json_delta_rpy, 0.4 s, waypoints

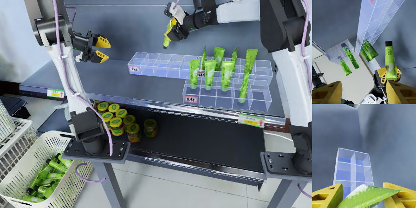R 460 114 670, 36 85 -39, 89 -19 42, 38. L 357 357 626, 35 -79 -50, 85 4 53, 44. Camera -416 1 1016, 75 17 -64, 16 -98 -8

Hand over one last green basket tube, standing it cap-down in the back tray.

{"right": {"position": {"x": 19.9, "y": -63.9, "z": 24.5}, "rotation": {"roll": 0.0, "pitch": 2.6, "yaw": -9.9}, "grip": 0.00}, "left": {"position": {"x": -2.7, "y": 5.9, "z": -3.3}, "rotation": {"roll": -0.8, "pitch": 1.9, "yaw": 0.0}}}
